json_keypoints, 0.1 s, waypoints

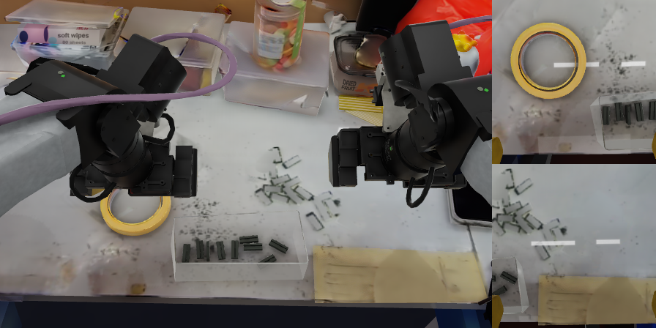R 239 -190 187, 41 0 -91, 0 -100 0, 94. L 241 119 157, 33 0 -94, 0 -100 0, 94. Camera -119 -1 707, 58 -2 -82, -2 -100 2
{"right": {"points": [189.5, -190.3, 296.7, 238.7, -133.6, 187.1, 238.8, -247.4, 187.3]}, "left": {"points": [201.2, 119.3, 270.6, 240.6, 61.9, 157.5, 241.1, 175.6, 157.1]}}

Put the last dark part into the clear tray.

{"done": true}
